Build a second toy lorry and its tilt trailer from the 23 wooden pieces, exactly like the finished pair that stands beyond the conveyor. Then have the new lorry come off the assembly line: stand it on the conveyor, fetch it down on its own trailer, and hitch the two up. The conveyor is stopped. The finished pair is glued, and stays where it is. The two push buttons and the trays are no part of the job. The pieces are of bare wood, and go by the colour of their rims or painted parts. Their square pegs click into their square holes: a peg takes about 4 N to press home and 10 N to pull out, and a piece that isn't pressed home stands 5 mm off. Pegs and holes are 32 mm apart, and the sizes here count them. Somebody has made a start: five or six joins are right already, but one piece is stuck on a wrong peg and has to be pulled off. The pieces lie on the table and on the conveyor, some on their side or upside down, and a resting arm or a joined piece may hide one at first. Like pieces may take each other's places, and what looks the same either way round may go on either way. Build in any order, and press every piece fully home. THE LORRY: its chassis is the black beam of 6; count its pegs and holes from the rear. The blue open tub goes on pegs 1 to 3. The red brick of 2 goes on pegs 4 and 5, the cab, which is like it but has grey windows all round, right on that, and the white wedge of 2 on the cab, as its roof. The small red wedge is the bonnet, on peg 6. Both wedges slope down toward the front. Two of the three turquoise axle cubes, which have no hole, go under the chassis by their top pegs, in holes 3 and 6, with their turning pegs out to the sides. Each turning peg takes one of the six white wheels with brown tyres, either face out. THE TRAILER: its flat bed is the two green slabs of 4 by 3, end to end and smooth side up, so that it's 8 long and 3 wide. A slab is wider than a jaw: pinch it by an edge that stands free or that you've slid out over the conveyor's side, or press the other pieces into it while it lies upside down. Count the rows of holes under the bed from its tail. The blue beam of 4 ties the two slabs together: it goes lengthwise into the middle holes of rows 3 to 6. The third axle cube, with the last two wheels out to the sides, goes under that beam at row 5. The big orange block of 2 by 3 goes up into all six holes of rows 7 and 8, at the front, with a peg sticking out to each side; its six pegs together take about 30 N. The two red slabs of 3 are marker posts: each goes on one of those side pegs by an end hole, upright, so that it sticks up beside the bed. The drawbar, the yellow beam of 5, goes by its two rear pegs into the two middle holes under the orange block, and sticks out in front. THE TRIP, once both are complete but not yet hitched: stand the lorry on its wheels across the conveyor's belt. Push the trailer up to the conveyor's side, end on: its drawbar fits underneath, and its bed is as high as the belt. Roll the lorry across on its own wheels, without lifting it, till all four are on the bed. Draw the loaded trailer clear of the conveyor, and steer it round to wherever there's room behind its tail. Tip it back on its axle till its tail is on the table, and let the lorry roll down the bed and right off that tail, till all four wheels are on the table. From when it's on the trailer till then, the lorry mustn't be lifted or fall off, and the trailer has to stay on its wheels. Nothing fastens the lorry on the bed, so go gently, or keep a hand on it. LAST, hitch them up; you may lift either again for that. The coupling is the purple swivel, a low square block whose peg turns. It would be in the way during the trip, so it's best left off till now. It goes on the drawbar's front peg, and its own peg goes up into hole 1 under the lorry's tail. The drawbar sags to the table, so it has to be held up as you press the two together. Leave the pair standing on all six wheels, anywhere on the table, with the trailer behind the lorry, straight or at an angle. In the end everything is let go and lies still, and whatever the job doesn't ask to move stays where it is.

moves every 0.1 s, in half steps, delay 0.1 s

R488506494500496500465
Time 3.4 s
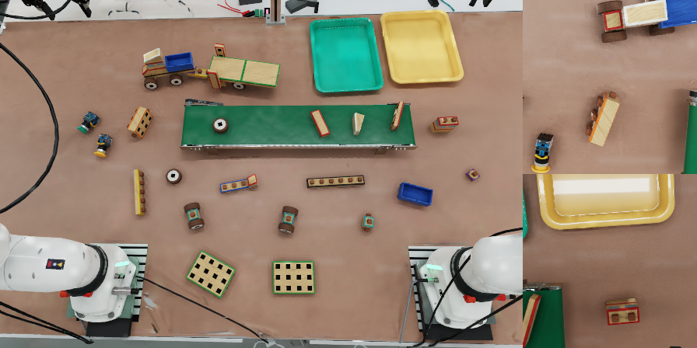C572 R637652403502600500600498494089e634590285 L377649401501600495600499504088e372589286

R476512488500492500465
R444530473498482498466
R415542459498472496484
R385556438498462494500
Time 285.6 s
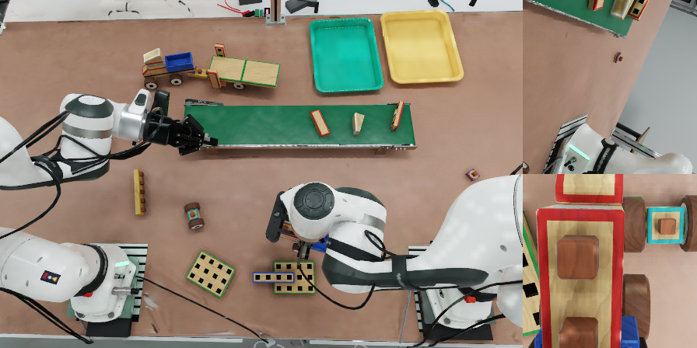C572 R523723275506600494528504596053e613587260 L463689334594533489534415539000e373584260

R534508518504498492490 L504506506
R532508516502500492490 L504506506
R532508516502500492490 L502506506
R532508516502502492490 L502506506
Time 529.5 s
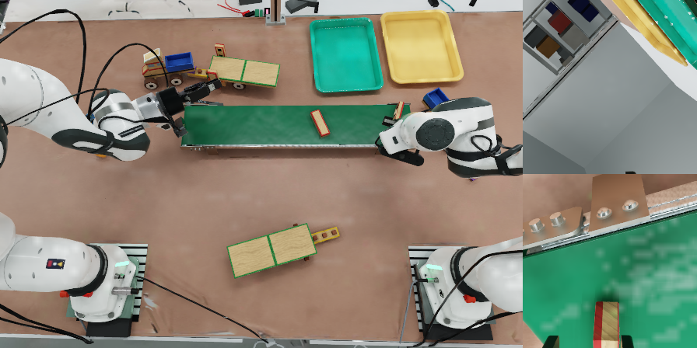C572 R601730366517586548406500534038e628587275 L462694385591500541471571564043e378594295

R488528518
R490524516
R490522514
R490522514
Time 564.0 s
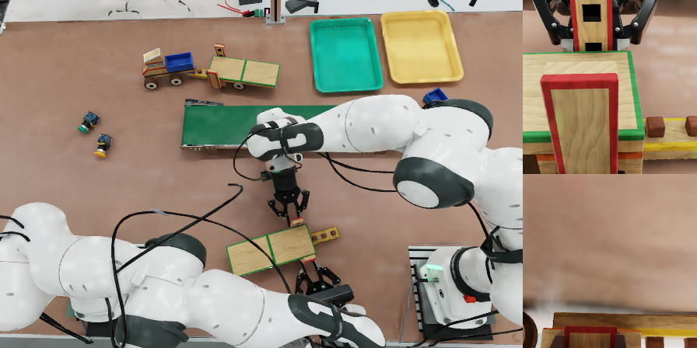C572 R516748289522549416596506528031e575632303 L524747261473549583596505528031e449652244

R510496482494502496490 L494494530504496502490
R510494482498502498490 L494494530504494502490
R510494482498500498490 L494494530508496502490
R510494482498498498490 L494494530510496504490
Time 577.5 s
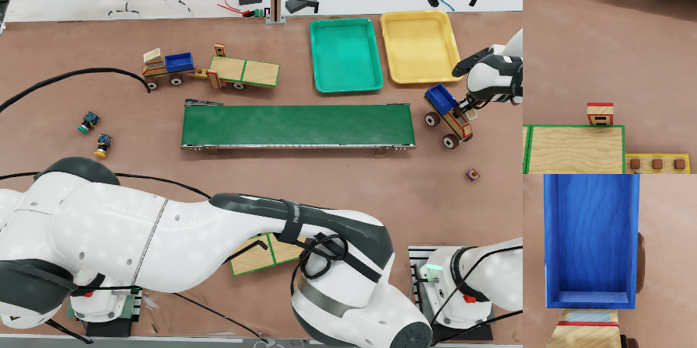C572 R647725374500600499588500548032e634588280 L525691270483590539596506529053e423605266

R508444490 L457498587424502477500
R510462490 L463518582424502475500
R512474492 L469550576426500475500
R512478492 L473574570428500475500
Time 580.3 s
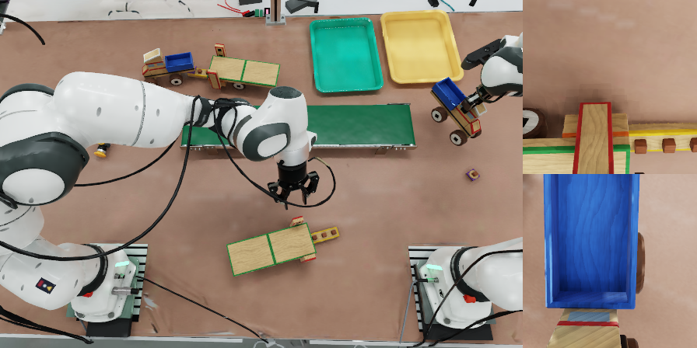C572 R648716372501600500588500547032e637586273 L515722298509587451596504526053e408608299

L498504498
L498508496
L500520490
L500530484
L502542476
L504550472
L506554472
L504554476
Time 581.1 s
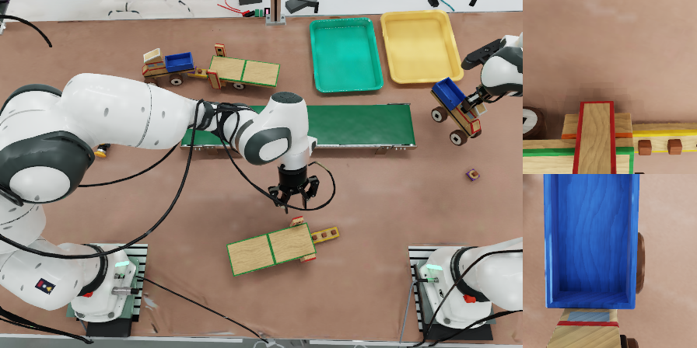C572 R648716373501600500588499547032e637586273 L516726295509586449597505526053e409609301

L502552480506498500500
L500550482508498500500
L500548486508498500500
L498544486508498500500
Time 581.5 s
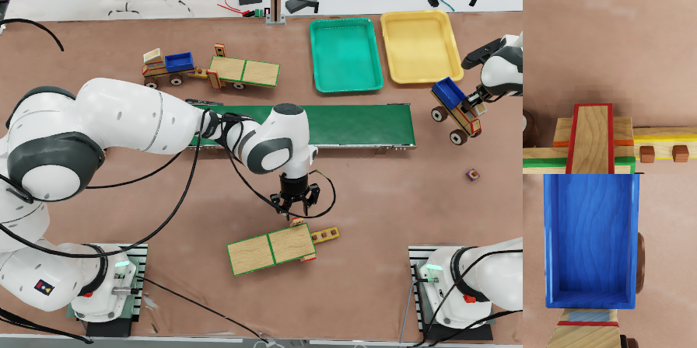C572 R648716373501600500588499547032e637586273 L517733291509585449597505526053e412612302

L498538490508498500500
L496534494508498500500
L496526498508498500500
L496522500508500502500
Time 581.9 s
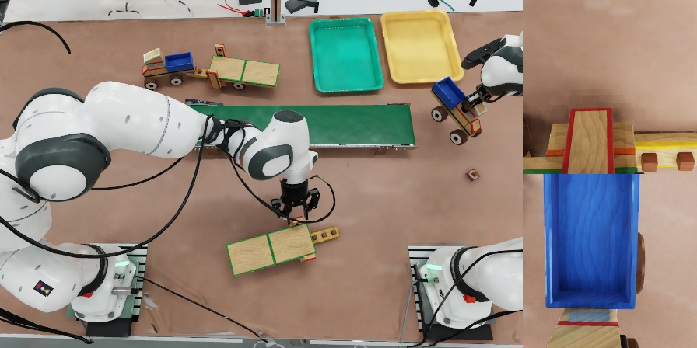C572 R648716373501600500588499547032e637586273 L517736289509585449596505526053e413613302

L494518500508500502500
L496516502508500500500
L496516502508500500500
L496514504508498500500
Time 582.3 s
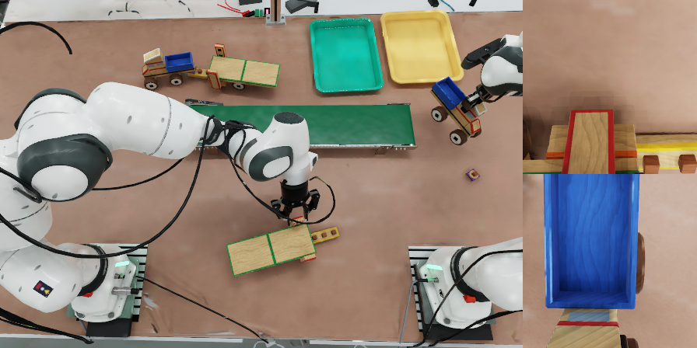C572 R648716373501600500588499547032e637586273 L517736289509585448596505526053e413614302

L496514504508498500500
L494514502508500500500
L494510502506500502500
L494504502
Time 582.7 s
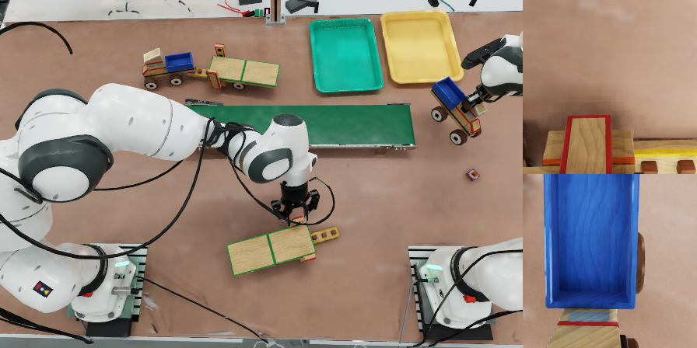C572 R648716373501600500588499547032e637586273 L518738289510586450596504526053e414614302

L496500504
L496496504
L496496504
L496496502
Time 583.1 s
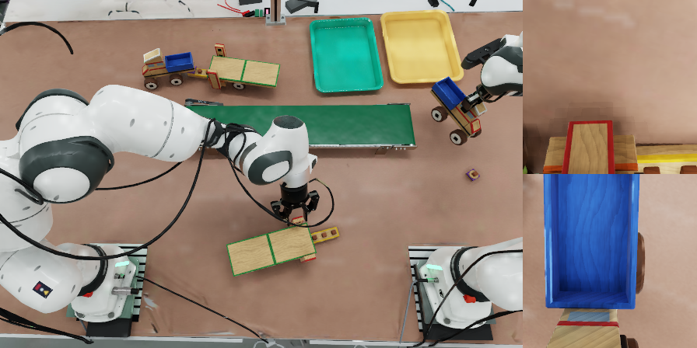C572 R648716373501600500588499547032e637586273 L517739289509587451597504526053e414614301

L496496502
L498496502
L498496502
L498496502
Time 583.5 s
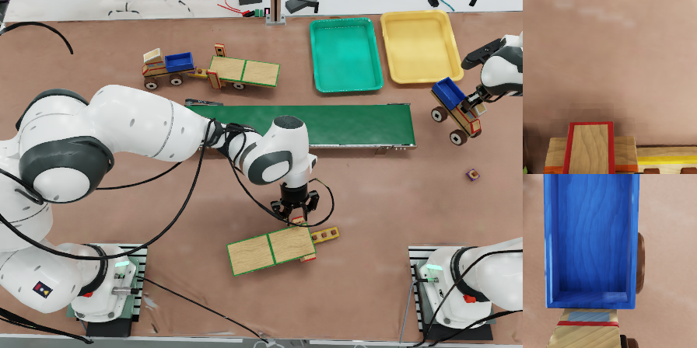C572 R648716373501600500588499547032e637586273 L517739289509587451596505526053e414614301

L498496500
L496498500
L496498498
L496500498
hold
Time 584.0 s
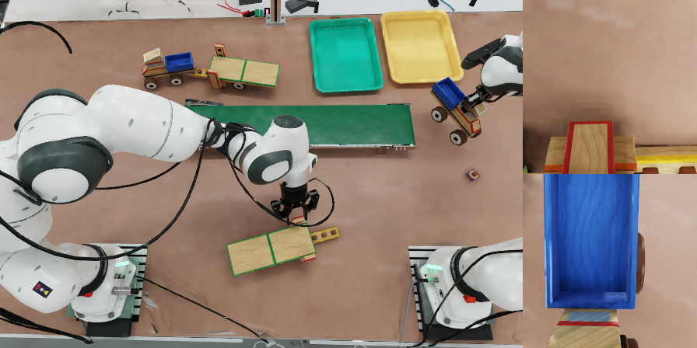C572 R648716373501600500588499547032e637586273 L517738290509587452596505527053e414613301

hold
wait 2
L500498500500500500460
L500498500500500500460
L500498500500500500460
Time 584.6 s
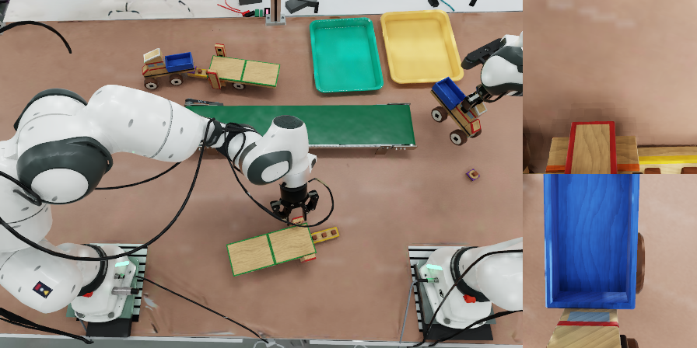C572 R648716373501600500588499547032e637586273 L517738289509587452596505526042e414613301

L500500500500500500466
L500500500500500500468
L500500500500500500468
L500500500500500500468
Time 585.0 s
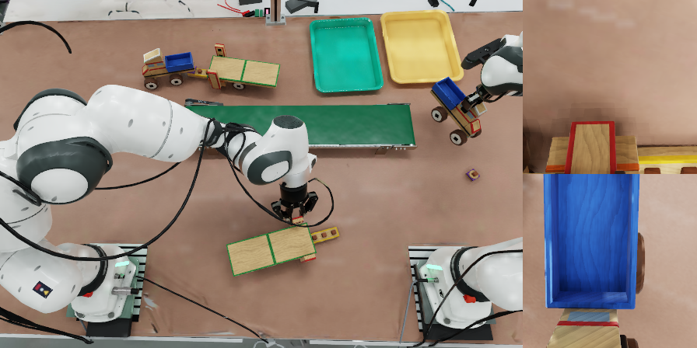C572 R648716373501600500588499547032e637586273 L517738289509587452596505526031e414613301

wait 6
R496494504
R490488506 L498500500
R474474516500504500490 L494500504500492500490
R458464525502508498490 L488500508500484500490
R435458537502512498490 L480500514500472500490
R421454543502514498490 L472500518498462498490
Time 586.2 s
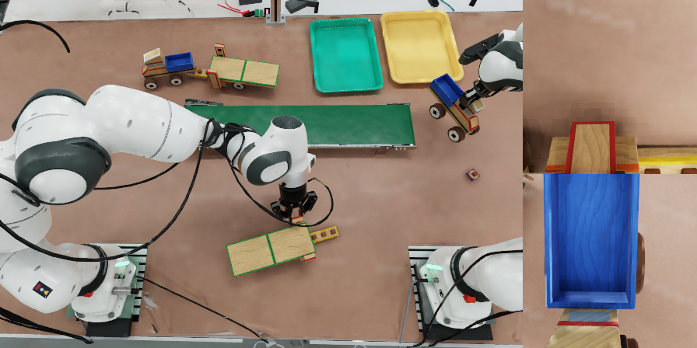C572 R645713375501600500589499546032e636586273 L516738290510587452595505529031e413612300

R411460545502514496490 L464500522498454498490
R407468545502514496490 L458500521498450498490
R405478543502514496490 L454500517500448498490
R405486541500514496490 L452500513500448498490
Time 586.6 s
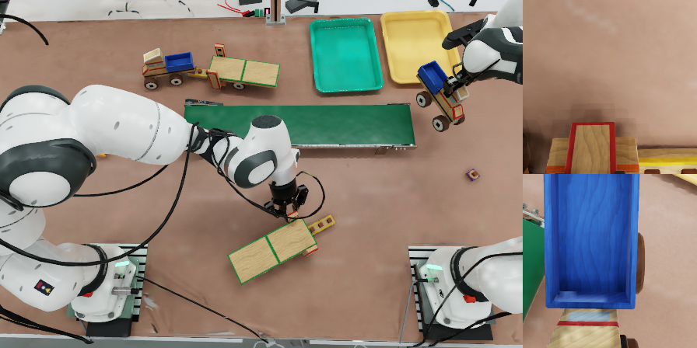C572 R630706381502600501592498540032e634586274 L512738293520587456587505549031e409608298

R403490537500516498490 L454498511500452498490
R402490535500516498490 L458498511500454500490
R398492531502516500490 L476498520500462500490
R396490529502516502490 L492498528500470500490
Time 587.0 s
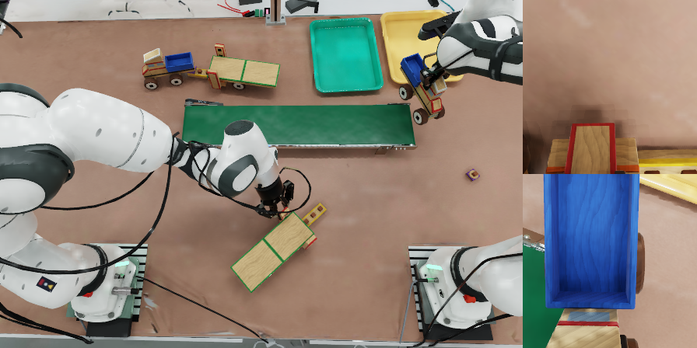C572 R615704386505600501594495533032e629588278 L507739295530587462573505568031e404603295

R394492523502516502490 L515498540498480498490
R392492519500516504490 L533498550498488496490
R390494513500514504490 L547498559498492496490
R388496510500514504490 L561498563496496496490
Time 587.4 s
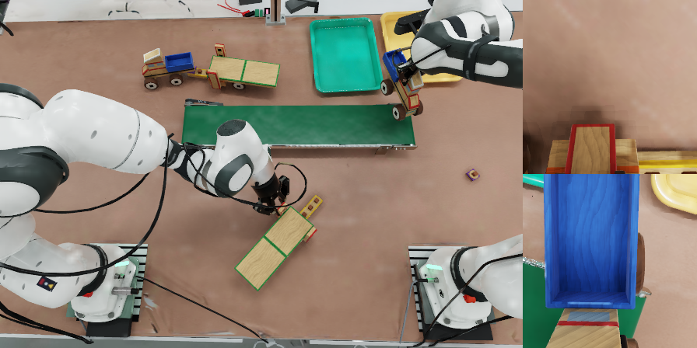C572 R599703389506600503596494527032e625589281 L506738300532588466566504575031e403602295

R386496506500516506490 L571500559496498496490
R386498502498516506490 L579504553494500496490
R386498498498516506490 L585506549492500496490
R386498494498516506490 L585506547492500496490
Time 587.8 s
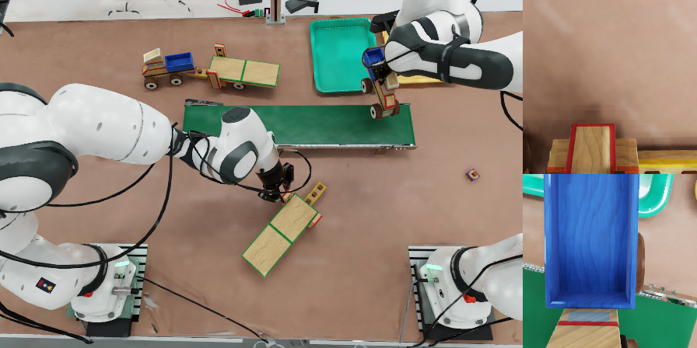C572 R582703389506600503598494521032e620590284 L510737309533589468565503576031e405604296

R386498490498514506490 L585506549492500498490
R386498486498514506490 L585506551492500498490
R388498482498514506490 L581506551492498498490
R388500480498516508490 L579508551492496496490
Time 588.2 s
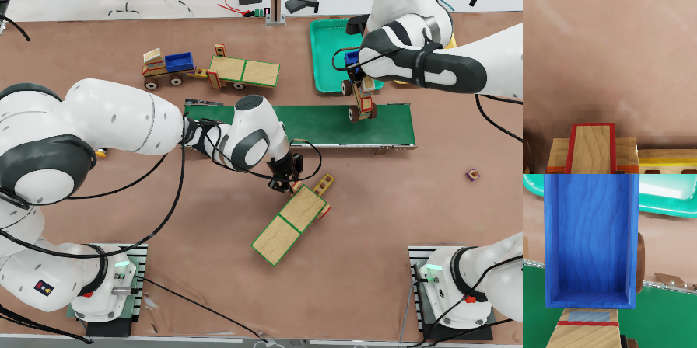C572 R565702386505600503599495515032e614592286 L517737317533589468566503575031e409608300

R390500477498516508490 L563510543492488496490
R390500475496514508490 L548510535494482498490
R392500471496514506490 L524510522494472498490
R392500467496514506490 L510508512496462498490
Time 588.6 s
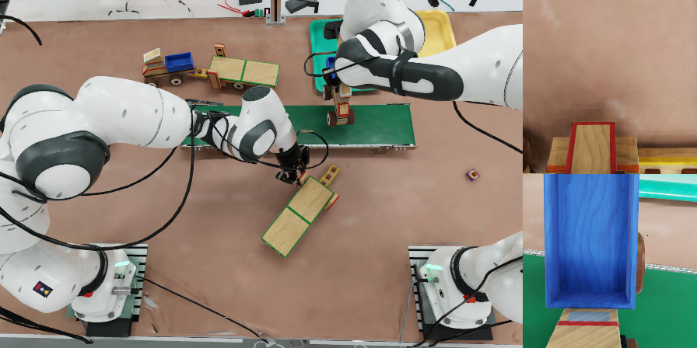C572 R549703382504600502600496509032e609594287 L522737323535588469561504579031e411612302

R394502465496514506490 L496508502496454496490
R396504463496514508490 L480506492496450496490
R414512469496512506490 L466502482496450496490
R430520475496510506490 L460500473498450498490
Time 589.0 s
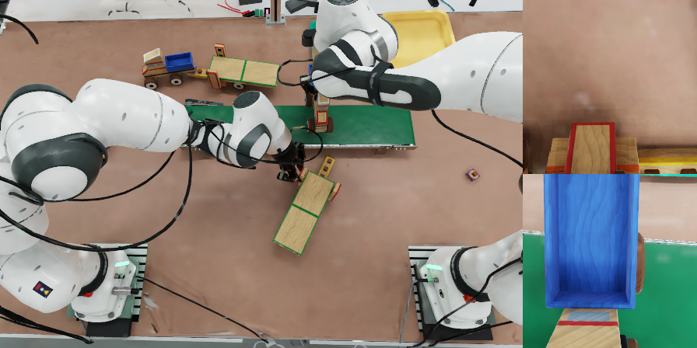C572 R534703376503600502600497504032e604596288 L522738326542588476543504590031e410610301

R454530485496508506490 L456500469496450498490
R472538496496508506490 L454500469496450500490
R484536504498506506490 L458500473496454500490
R488534508498506506490 L462500477498458500490
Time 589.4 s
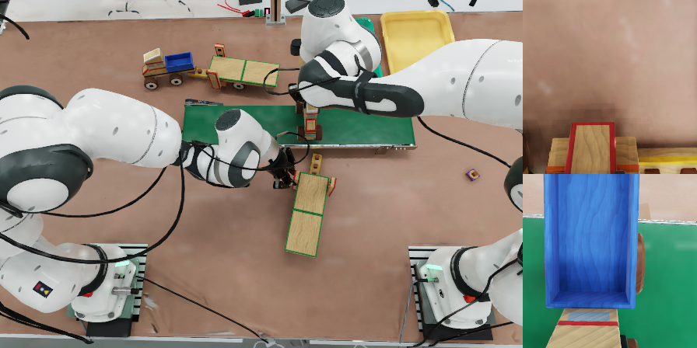C572 R528708372503600500600497501032e601598289 L516738323547587488519504598031e408606296

R490524506500504506490 L470500482498468500490
R490516506500504508490 L476500486498476500490
R490510506500504508490 L484500490498486500490
R492506504500504508490 L490500494498492498490
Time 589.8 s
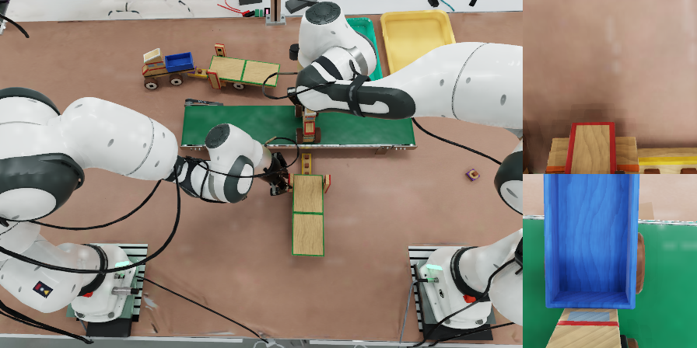C572 R527712373503600500600497501032e599600290 L512738321548587495504504600031e408604293

R494504504500504508490 L494500496
R494502504500504506490 L496500496
R494502504500504506490 L498500496
R494502504500504506490 L498500496
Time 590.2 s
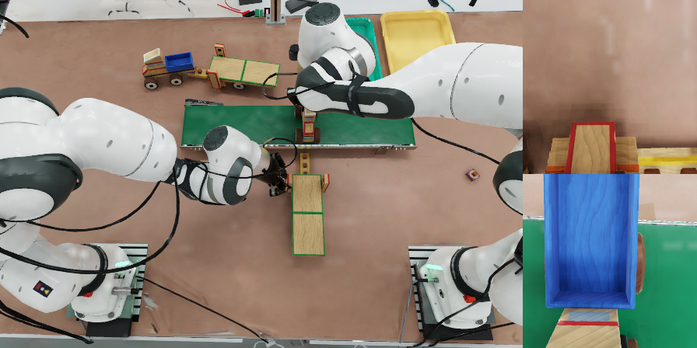C572 R527713373503600500600497501032e599600290 L512738321549587496502504600031e407603293

R494502504500504506490 L500500496
R496502504500504506490
hold
L504500500
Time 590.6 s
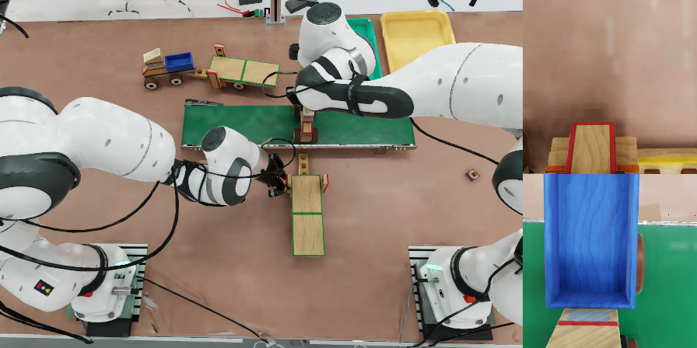C572 R526713373501600500600499499032e599600291 L511738320549587496500505600031e407603294

L504500502
R502500496 L504500502
R502500496 L504502502
R502500496 L504502502
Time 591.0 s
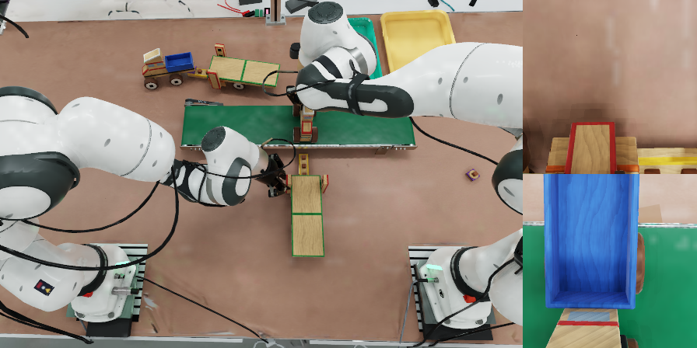C572 R526713374500600500600500498032e599600291 L511738320549587496501504600031e407603294

R502500496 L504502502
R502500496 L504502502
R502500496 L504502502
R502500496500498500514 L506502506
R502500496500498500514 L506502510
R502500496500498500514 L506502524
R502500496500498500508 L508502536
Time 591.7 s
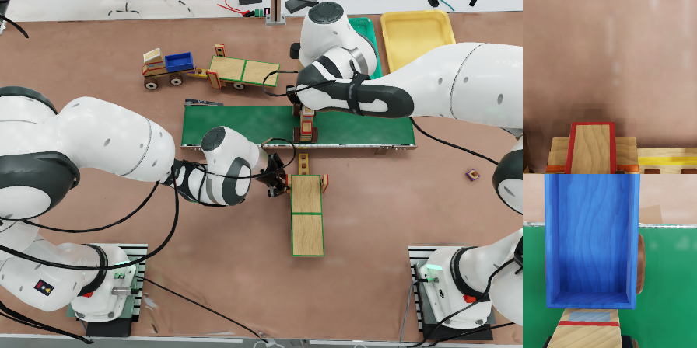C572 R526713374500600500600500499042e599600291 L511738320549587496501504600031e406603294

R502498496 L509502554
R502496496 L511502564498504500490
R500496496 L513502570
R500496498 L515502570
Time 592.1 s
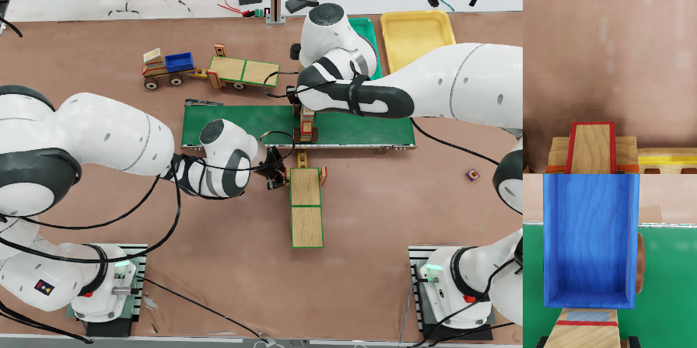C572 R526713373500600500600500499046e599600290 L510738327549587497500504600031e406604295

L517502564498502500490
L517504556
L515504546498500502490
L515504538
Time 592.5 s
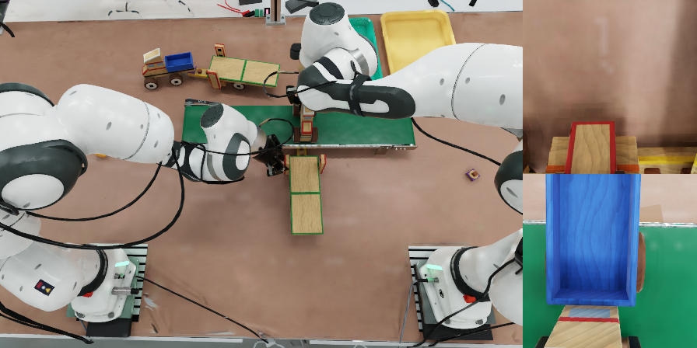C572 R526713373500600500600500499046e599600290 L510738338550587497499504600031e406605297

L516502530
L516502522
L516502518
L516502516
